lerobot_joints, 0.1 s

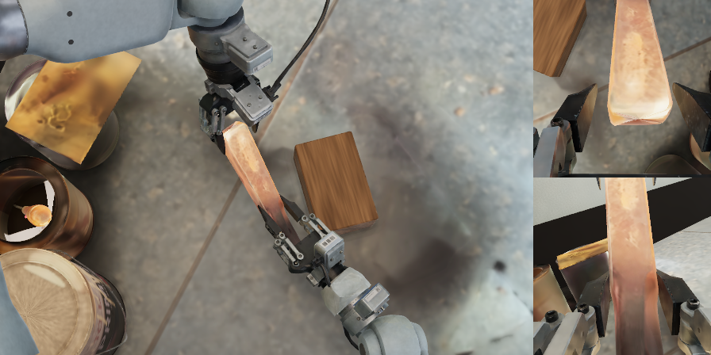R joints -75 66 -4 90 24 18 -28, 356 67 259, 54 84 -5, 82 -54 -19, 36. L joints -38 -55 96 -81 -37 1 71, 424 144 335, -34 -21 -92, -83 52 19, 62. Camera 136 3 1329, 24 8 -97, 31 -95 0
{"right_j1.pos": -75.2, "right_j2.pos": 65.6, "right_j3.pos": -3.6, "right_j4.pos": 89.5, "right_j5.pos": 23.6, "right_j6.pos": 18.2, "right_j7.pos": -28.3, "right_grip.pos": 36, "left_j1.pos": -37.9, "left_j2.pos": -55.0, "left_j3.pos": 96.3, "left_j4.pos": -81.1, "left_j5.pos": -37.2, "left_j6.pos": 0.7, "left_j7.pos": 71.1, "left_grip.pos": 61}

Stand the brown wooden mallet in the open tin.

{"right_j1.pos": -75.2, "right_j2.pos": 65.6, "right_j3.pos": -3.6, "right_j4.pos": 89.5, "right_j5.pos": 23.7, "right_j6.pos": 18.3, "right_j7.pos": -28.3, "right_grip.pos": 0, "left_j1.pos": -37.9, "left_j2.pos": -55.1, "left_j3.pos": 96.4, "left_j4.pos": -81.3, "left_j5.pos": -37.0, "left_j6.pos": 0.5, "left_j7.pos": 71.1, "left_grip.pos": 21}
